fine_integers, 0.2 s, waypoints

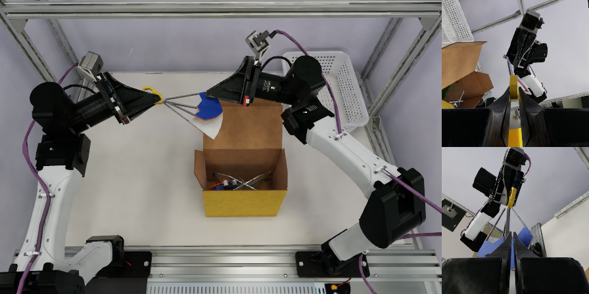R 284 26 436, 12 98 18, 66 6 -75, 0. L 266 150 438, 55 -83 5, -29 -13 95, 8. Camera -167 1 954, 51 1 -86, 0 -100 -1
28373,2647,43618,-13648,-4085,-6799,0,26647,15015,43823,15453,2079,7151,795

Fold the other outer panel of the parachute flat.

28574,3217,40653,-13614,-4274,-6820,0,26569,14978,43720,15460,2074,7120,0
